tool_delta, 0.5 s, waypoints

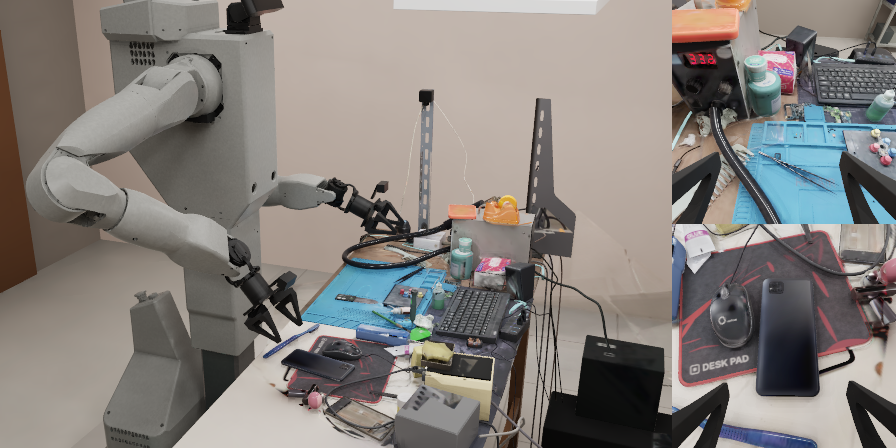R -111 809 1510, 62 72 -32, -49 3 -87, 89. L 177 748 2026, 86 39 -31, -34 -2 -94, 89. Camera 894, 0 34 94, 100 0 0

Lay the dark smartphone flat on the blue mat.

R495499576501493499501 L498501500
